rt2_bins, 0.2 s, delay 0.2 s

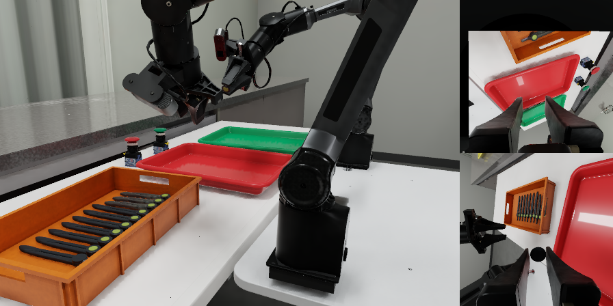R 260 -32 219, 20 78 -59, 19 -62 -76, 20. L 241 178 189, 19 -53 -82, 93 -16 32, 31. Camera -89 745 293, 39 -88 -27, -91 -41 0

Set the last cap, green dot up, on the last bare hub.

0 113 130 146 150 125 134 217 122 108 142 103 128 128 173
